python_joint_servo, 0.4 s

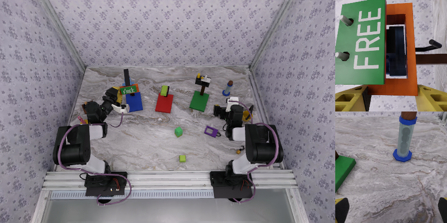R joints -3 88 21 41 2 -1, 379 -331 70, 89 -9 -45, -8 -100 4, 93. L joints 3 88 25 65 33 91, 399 249 193, 89 -46 0, 2 3 -100, 45. Camera -169 -1 957, 50 0 -86, 0 -100 -1
right.servo_j([-0.053, 1.540, 0.359, 0.721, 0.038, -0.017])
right.gripper.move(0.093)
left.servo_j([0.059, 1.536, 0.429, 1.126, 0.570, 1.590])
left.gripper.move(0.045)

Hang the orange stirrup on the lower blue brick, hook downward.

left.servo_j([0.061, 1.540, 0.440, 1.095, 0.572, 1.593])
left.gripper.move(0.033)
